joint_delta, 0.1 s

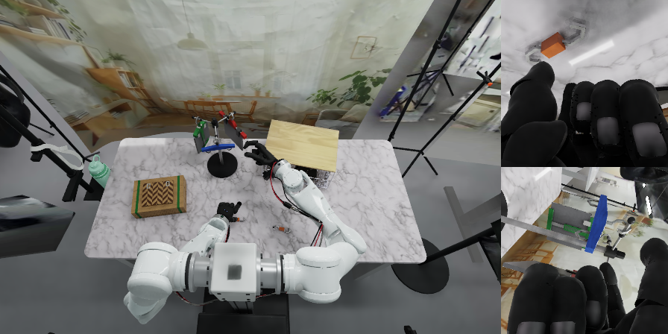R joints -61 -55 47 -91 27 0 5, 528 -8 318, 1 93 36, -93 -12 34, 41, tips -6 -119 195, 14 -159 195, 11 -119 113, 15 -111 103, 21 -115 96. L joints 104 -66 -54 -113 88 17 -26, 344 43 57, 6 -33 -94, 100 7 4, 25, tips -27 139 199, -20 162 200, -11 118 119, -7 115 105, 2 117 92. Camera -141 -50 1289, 52 2 -85, 2 -100 -1

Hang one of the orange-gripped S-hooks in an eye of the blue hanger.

R500500500500500500500499t500500500i500500500m500500500r500500500 L497495503499497499477502t500500500m500500500
